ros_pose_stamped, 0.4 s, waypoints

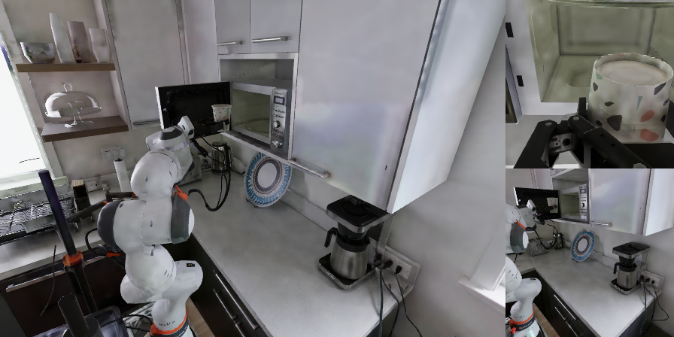R 447 301 646, 98 -5 18, 5 100 0, 72. Camera -135 -655 897, 56 72 -40, 79 -62 0
pose: {position: {x: 0.4471, y: 0.3012, z: 0.6460}, orientation: {x: 0.014, y: 0.638, z: -0.019, w: 0.769}}
gripper: {position: 0.0722}

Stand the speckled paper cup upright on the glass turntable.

pose: {position: {x: 0.5029, y: 0.3095, z: 0.6454}, orientation: {x: 0.014, y: 0.638, z: -0.021, w: 0.770}}
